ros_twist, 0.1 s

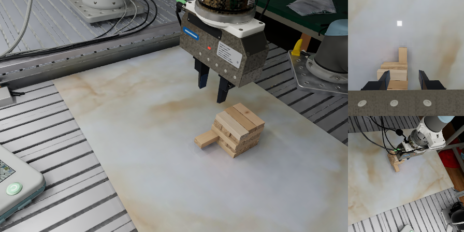R 537 18 151, -1 0 -100, 1 -100 0, 47. Camera 836 300 443, -46 -59 -67, -82 57 6

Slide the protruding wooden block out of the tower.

twist: {linear: {x: 0.000, y: 0.002, z: -0.105}, angular: {x: 0.00, y: 0.00, z: 0.00}}
gripper: {position: 0.046}
